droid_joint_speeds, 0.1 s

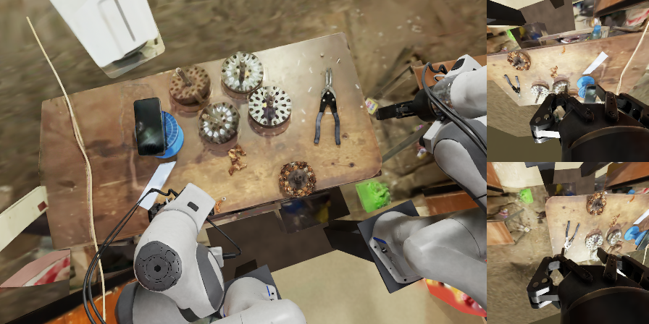R joints -2 -53 -7 -161 5 120 3, 330 -269 328, 22 16 -96, 20 96 21, 79. L joints -4 -58 11 -167 4 128 18, 333 281 311, 31 -8 -95, 29 96 2, 69. Camera 241 167 1133, 15 -6 -99, -39 -92 0

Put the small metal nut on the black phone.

[0.08, 0.56, -0.11, 0.02, 0.55, -0.10, 0.29, 0.17, -0.34, 0.70, 0.10, -0.10, 0.13, 0.39, 0.47, 0.38]
